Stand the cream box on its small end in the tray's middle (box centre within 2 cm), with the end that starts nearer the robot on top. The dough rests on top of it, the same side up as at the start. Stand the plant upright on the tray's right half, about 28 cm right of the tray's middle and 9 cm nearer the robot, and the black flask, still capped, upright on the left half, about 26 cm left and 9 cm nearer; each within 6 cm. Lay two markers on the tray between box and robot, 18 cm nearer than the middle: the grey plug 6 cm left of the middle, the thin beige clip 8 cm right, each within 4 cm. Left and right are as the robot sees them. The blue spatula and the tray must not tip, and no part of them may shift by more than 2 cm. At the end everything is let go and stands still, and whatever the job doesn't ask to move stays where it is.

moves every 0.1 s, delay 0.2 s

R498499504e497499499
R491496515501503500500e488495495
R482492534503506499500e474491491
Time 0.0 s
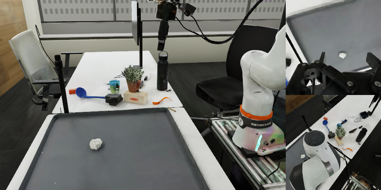C524 R517551472487598487488485402088e644487460

R470487557505510498500e455485488
R459484581506513497500e435482488
R452486603508515495500e415481493
R450491623508517493500e400485504
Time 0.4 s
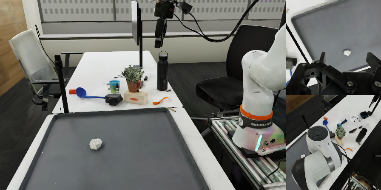C524 R514549481486598489480487403088e639485459

R461496593506512494500e418490508
R465502605505512493500e413497521
R473507620504514492500e412506535
R483513647504516492500e408515553
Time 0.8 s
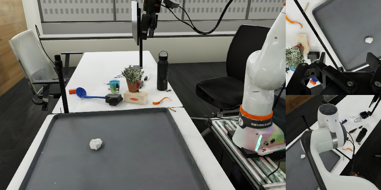C524 R503548514489599499463494407088e616482460

R490511616502512493500e429515546
R501520626501512493500e432525560
R514528632500513493500e441534571
R512519600499510495500e457529558
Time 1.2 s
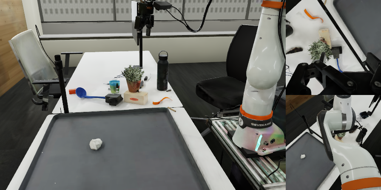C524 R501552548493600503449499414088e599484469

R526528611498511496500e464537569
R538534614498512497500e473544575
R551540620497513498500e482552581
R540530590498509498500e488542563
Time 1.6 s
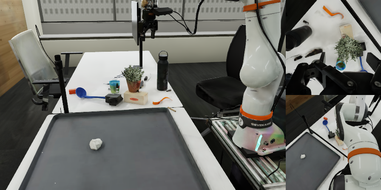C524 R511563584498600503437502423088e587493488

R542531582497508499500e495544560
R539528568497507500500e500543553
R537523559498506500500e503539546
R530516545498504500500e504532536
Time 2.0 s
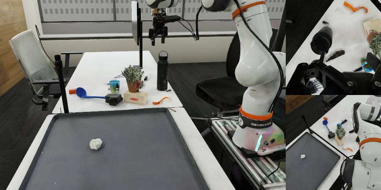C524 R527575611501600501428501430088e585503505

R516507528e503522523
R502499513
R495494505
R495492501
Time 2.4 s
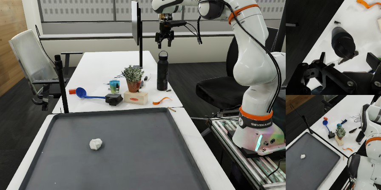C524 R536581622500600500425500434088e586510513

R498493501
R500494502
R501496502
R501498502
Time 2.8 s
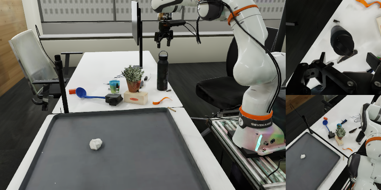C524 R534580622500600499425500433088e586511514

hold
hold
hold
hold
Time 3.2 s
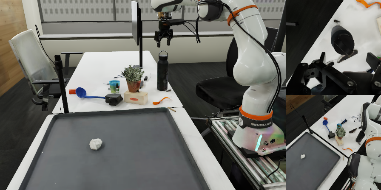C524 R535579623501600500426500433088e586512514

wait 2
R499509497
R498519494
R498529494
R499534496
R500532498
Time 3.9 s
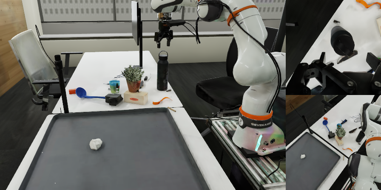C524 R534581622501600499426500433088e585513515

R500527499
R500522499
R500518499
R500515499
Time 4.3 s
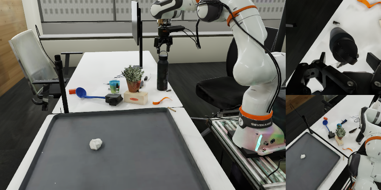C524 R534591622501600498426499433088e585513515

R500513499
R500512499
R499513499
R499513500
